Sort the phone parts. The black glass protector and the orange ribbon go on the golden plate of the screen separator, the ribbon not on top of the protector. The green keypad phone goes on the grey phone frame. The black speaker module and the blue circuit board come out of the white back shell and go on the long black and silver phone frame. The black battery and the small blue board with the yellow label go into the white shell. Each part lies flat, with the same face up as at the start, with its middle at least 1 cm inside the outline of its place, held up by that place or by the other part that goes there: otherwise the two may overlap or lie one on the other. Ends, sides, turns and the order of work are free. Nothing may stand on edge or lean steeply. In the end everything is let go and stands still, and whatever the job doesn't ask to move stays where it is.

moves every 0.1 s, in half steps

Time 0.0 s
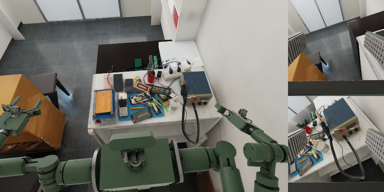C558 R604691347494562578587542474087e587673215 L358676358492536593596529498087e312695268

R499498502e499496502
R497496507499502504500e498488506
R492494514497506507500e498476512
R489490524495510509500e495466518
R483488532494512510500e494454528
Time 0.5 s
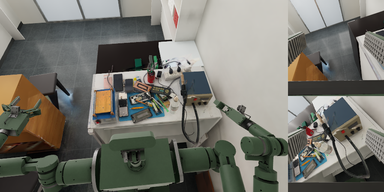C558 R602689351495564577583546468087e586667219 L358676358492536593596529498087e312695268

R479488539492512514500e493446534
R474490546490514515500e492438544
R466494555489516517500e489434551
R457498563488518521500e489432562
R451506567487518523500e488432570
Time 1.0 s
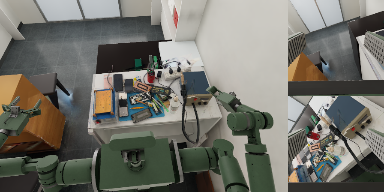C558 R592687366494570571567556451087e584650234 L358676358492536593596529498087e312695268

R444514573485518522500e487434579
R436524576484520524500e485436589
R427536579483520528500e482442596
R419548576478520528500e483446605
R414560574478522528500e484456609
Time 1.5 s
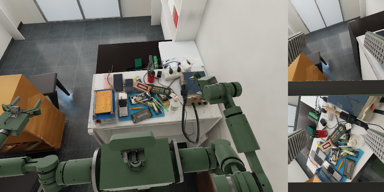C558 R572696388487579561539560430087e580634259 L358676358492536593596529498087e312695268

R409570570478524528500e483466611
R403578561474522529500e481474615
R400586554473522530500e481484617
R399594545473524530500e482494613
R399596534472524528500e484502609
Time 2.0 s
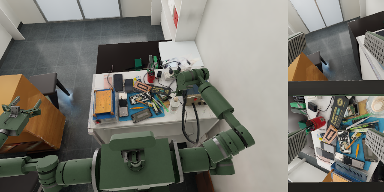C558 R544719403475586545504547412087e575629290 L358676358492536593596529498087e312695268

R403596525470524527500e483510605
R407594513471524525500e483518599
R412590507472524523500e485522589
R416582500472522522500e487526583
R426574493473520520500e489526573
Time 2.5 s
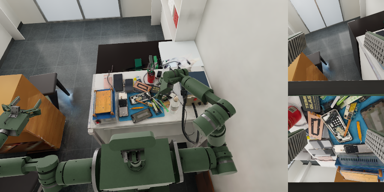C558 R519743405463589528475519405087e571634314 L358676358492536593596529498087e312695268

R435566490475518516500e489528562
R446556490480516514500e491524550
R456544492483514511500e494520538
R471530493487510506500e496516528
R484516496494504504500e497508514
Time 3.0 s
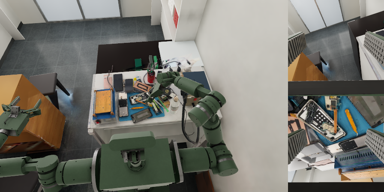C558 R507755403457588518462500408087e569639326 L358676358492536593596529498087e312695268

R494506498e499502504
hold
hold
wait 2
R497506501e500502504
R491524507502498505500e510508519
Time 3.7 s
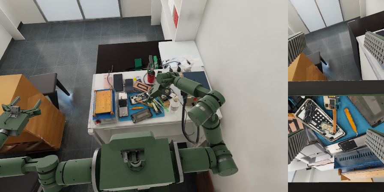C558 R506757404455588519462500408087e570641328 L358676358492536593596529498087e312695268

R485546511505498510500e522514538
R480560512506498511500e530522550
R479568509508498514500e535530559
R481570505509498514500e539536560
R487564501510500512500e538538557
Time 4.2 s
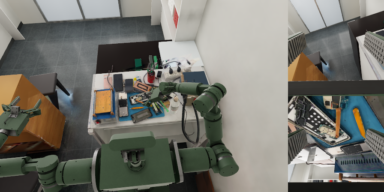C558 R501773407445579526463504407087e578647342 L358676358492536593596529498087e312695268

R492556499507500509500e534538550
R495542496504500506500e524532537
R497524497502502505500e516520521
R499508497e505508508
hold
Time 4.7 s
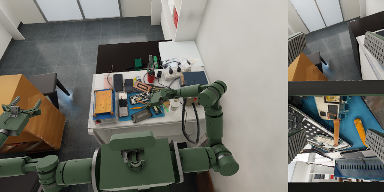C558 R500781407441576529462506408087e583653349 L358676358492536593596529498087e312695268

hold
hold
hold
R500502500500500500460
R500502500500500500460
R500502500500500500460
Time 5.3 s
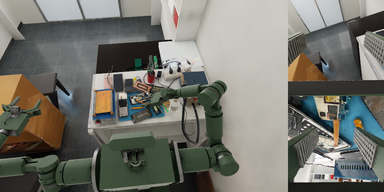C558 R500781407441576529462506408047e583653349 L358676358492536593596529498087e312695268

R500502500500500500463
R500502500500500500483
R500500500500500500495
R500500500
R501502503
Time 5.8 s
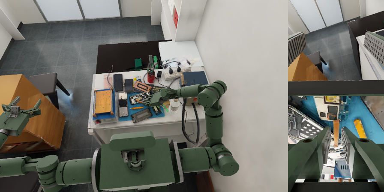C558 R500781407441576529462506408017e583654349 L358676358492536593596529498087e312695268

R500502500
R500502500
R500504500
R500504500
R500504500
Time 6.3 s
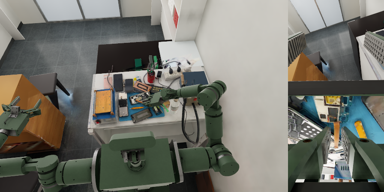C558 R500782407441576529462506408017e583654350 L358676358492536593596529498087e312695268

R500504500
R500504500
R500504500
R500504500
R500504500
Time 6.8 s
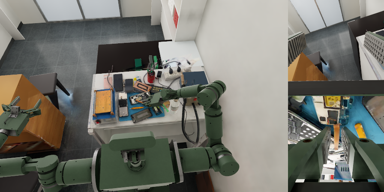C558 R500783407441576529462506408017e583655351 L358676358492536593596529498087e312695268

hold
R500502500
R500502500
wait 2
R501498498
R503496499
hold
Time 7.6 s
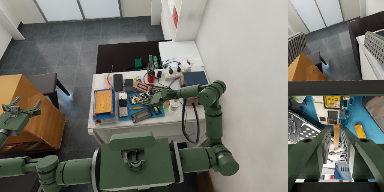C558 R500783407441576529462506408018e583655351 L358676358492536593596529498087e312695268

hold
R498500499
R498502499
R498500499500500500483
R498500499500500500483
R500500500500500500492
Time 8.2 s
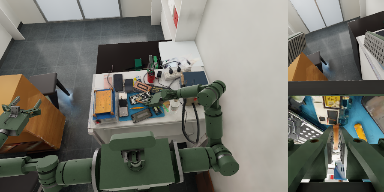C558 R500783407441576529462506408008e583654350 L358676358492536593596529498087e312695268

R500500500500500500493
R500500500500500500493
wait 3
R500494500
R501488498
R505474493
R508462490
R511440487
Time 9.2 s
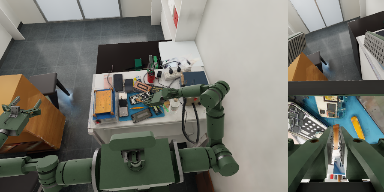C558 R501776405441576529462506408008e584650345 L358676358492536593596529498087e312695268

R515422484
R515418484
R515416484
R507452494
R502490501
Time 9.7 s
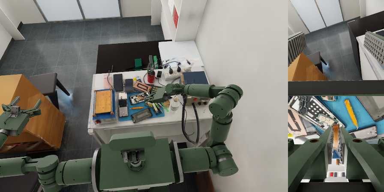C558 R504759401441576529462506408008e587639333 L358676358492536593596529498087e312695268

hold
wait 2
R494498500e497500501
R475494499500496500493e489502502
R452490497497494501493e476506506
R435488492496494500493e467510509
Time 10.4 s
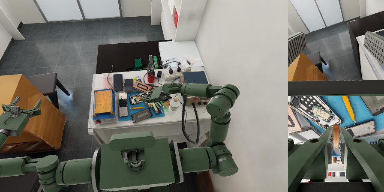C558 R499758401440576527464505407008e585640333 L358676358492536593596529498087e312695268

R418486485494492498493e458512509
R405486480493490497493e449516510
R396488475493492497493e444520511
R392490469493494497493e441524509
R391492465493494497493e439528509
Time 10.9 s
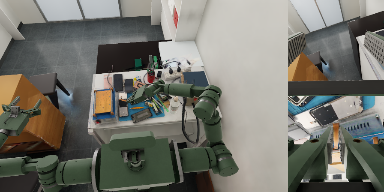C558 R469754394441579516471498404008e569645336 L358676358492536593596529498087e312695268

R393494461493498495493e440530507
R396496458493500495493e440532505
R404494461493502495493e443534504
R414494462494506498493e448534501
R423496466496506499493e453532499
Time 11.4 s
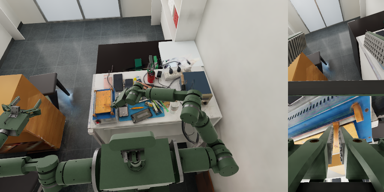C558 R443752384444582513468493405008e554654337 L358676358492536593596529498087e312695268

R436496471496506499493e458530499
R450496479496508500493e468524499
R465498484496506500493e477518498
R480498490e485512499
R493500497e496504500
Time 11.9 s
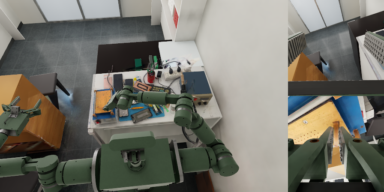C558 R433751379445582513464491407008e547659337 L358676358492536593596529498087e312695268

hold
hold
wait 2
R500512500
R502522501
R503518499
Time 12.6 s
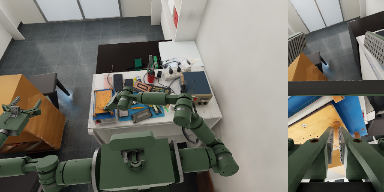C558 R433754379445582513464491407008e547660337 L358676358492536593596529498087e312695268

R501510498
R500506500
R502504501501500498514
R500502500501500498509
R499498502500500500508
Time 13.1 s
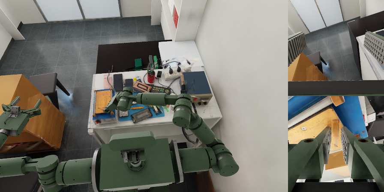C558 R433755379445583513464491407016e546660337 L358676358492536593596529498087e312695268

hold
R500494500
R500490500
R503478503501506498540
R509468505500510496540
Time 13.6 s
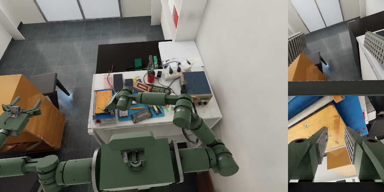C558 R433752379446583514462491408027e546659336 L358676358492536593596529498087e312695268

R518462514499520491540
R513478511500516494529e490492481 Le500500500
R500494504500502500517e503502503 Le500500500
R512482509498512495508
R512480509500514494500
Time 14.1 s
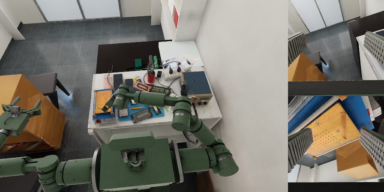C558 R437746382454586520449493414074e544657332 L358676358492536593596529498087e312695268

R501494503
hold
hold
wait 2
R511506515498502499500e505502508
R546526552500512496500e520506527
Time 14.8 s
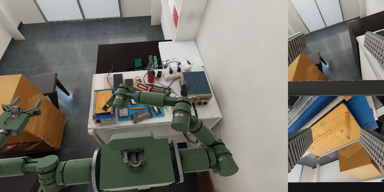C558 R440747386456587522446494416074e545658333 L358676358492536593596529498087e312695268

R587554591501524492500e535510548
R622580611498530489500e549518562
R646602612497530486500e557526569
R651614597497528486500e560532568
R642614572496526488500e556536560
